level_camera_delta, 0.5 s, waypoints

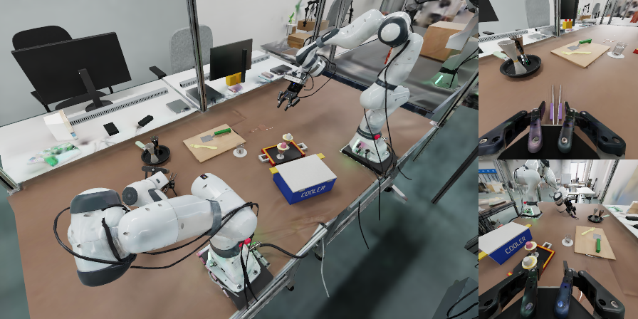R 260 747 1214, -54 57 -62, -76 0 65, 45. L -370 931 788, 11 64 76, 99 1 -15, 44. Camera 964, 0 70 72, 100 0 0

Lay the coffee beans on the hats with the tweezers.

R500500500500500500501 L502499506503499499501
